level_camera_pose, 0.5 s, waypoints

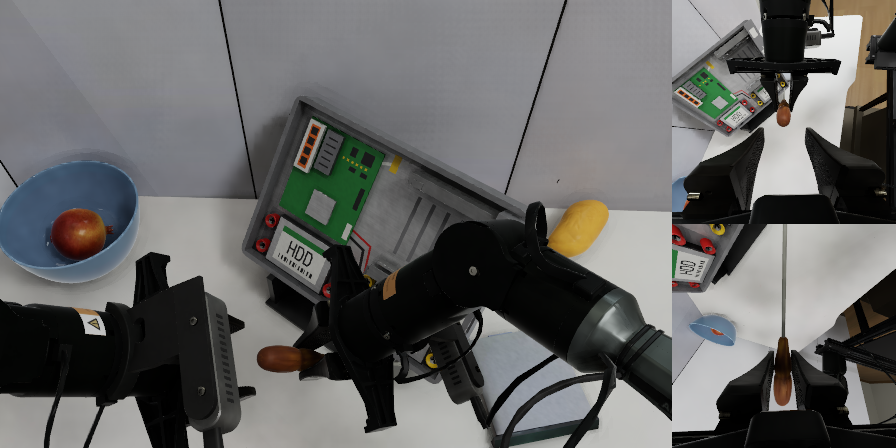R -32 537 249, -61 79 4, 22 21 -95, 20. L -96 475 220, 57 76 31, 23 22 -95, 51. Camera 774, -2 79 61, 100 2 0
R492634312439579504522521405020 L476619305557576531523522405051

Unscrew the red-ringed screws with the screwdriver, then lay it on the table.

R492635312439579503522521405000 L485628310558577528522519404052
